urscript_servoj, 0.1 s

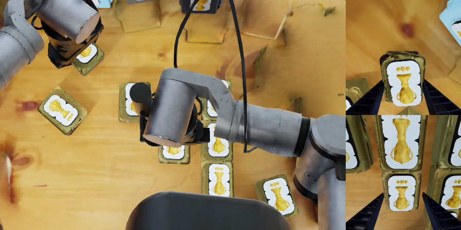R joints -68 -18 71 -85 -61 86 -14, 284 19 50, 0 -1 -100, 8 -100 1, 77. L joints -69 44 -70 -57 76 70 9, 469 252 47, 7 9 -99, 77 -64 -1, 67. Camera 136 10 1130, 19 2 -98, 9 -100 0
servoj([-1.1846, -0.3063, 1.2435, -1.4866, -1.0707, 1.5040, -0.2471]) # right
rq_move(66) # right
servoj([-1.1959, 0.7671, -1.2212, -0.9982, 1.3217, 1.2201, 0.1505]) # left
rq_move(90) # left

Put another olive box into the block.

servoj([-1.1741, -0.4520, 1.2147, -1.7273, -1.1081, 1.5703, -0.2064]) # right
rq_move(64) # right
servoj([-1.2100, 0.8971, -1.2234, -1.3276, 1.3079, 1.2921, 0.0495]) # left
rq_move(126) # left
